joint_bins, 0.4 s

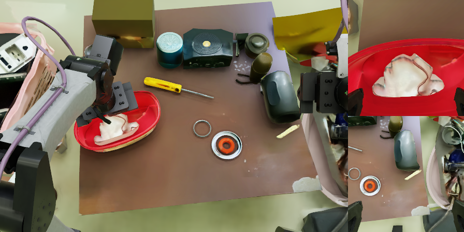R joints -14 75 91 -79 -5 -12, 277 -281 301, 46 -1 -89, 0 -100 1, 90. L joints -14 98 71 -54 -5 -32, 332 164 102, 17 4 -98, 33 -95 1, 90. Camera -12 6 852, 40 0 -92, 0 -100 1

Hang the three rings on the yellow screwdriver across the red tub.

128 128 128 128 128 128 255 127 131 128 130 128 126 255
